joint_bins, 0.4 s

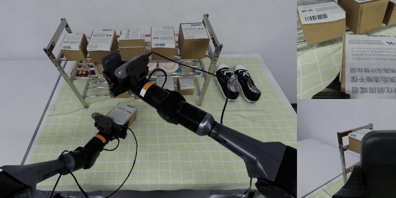R joints 50 99 -87 1 -8 3, 360 126 400, 65 76 -3, 76 -65 -8, 62. L joints -25 85 -18 1 -41 0, 329 156 125, 85 -38 -38, -40 -91 0, 77. Camera -5 7 749, 58 3 -82, 0 -100 -3

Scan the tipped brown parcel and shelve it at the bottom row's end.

130 135 121 140 127 116 54 128 131 138 127 98 129 152
